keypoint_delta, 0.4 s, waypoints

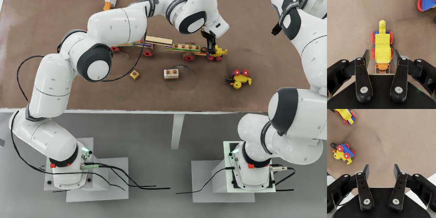R 461 936 715, -9 99 9, 66 -1 75, 56. L 225 1088 724, 27 96 -5, -10 -2 -99, 49. Camera 1153, 0 93 36, 100 0 0

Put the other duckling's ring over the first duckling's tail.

R470500495490500521527499491 L490459498498500495499500504
